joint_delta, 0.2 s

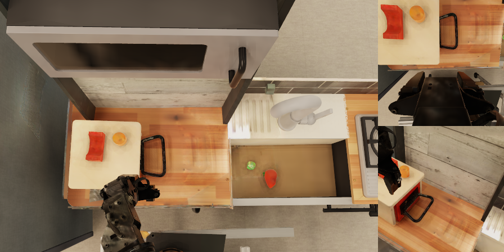R joints 28 -28 48 -5 63 30, 164 71 332, 15 -4 -99, -1 -100 3, 51. Camera 151 0 997, 21 -5 -98, 0 -100 5

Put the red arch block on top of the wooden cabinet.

R476478509519519466501
